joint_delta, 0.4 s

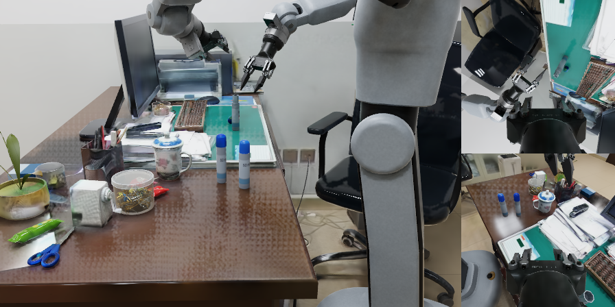R joints 11 17 -65 107 47 -17 -42, 436 -161 193, 20 67 -71, 97 -22 7, 48. L joints -50 -60 119 -90 58 -2 -46, 486 -62 307, -5 -90 -44, 86 19 -48, 46. Camera -62 1186 488, 36 -87 -34, -92 -38 -1

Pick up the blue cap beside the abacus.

R521517500406464546406500 L518495497514485483491501
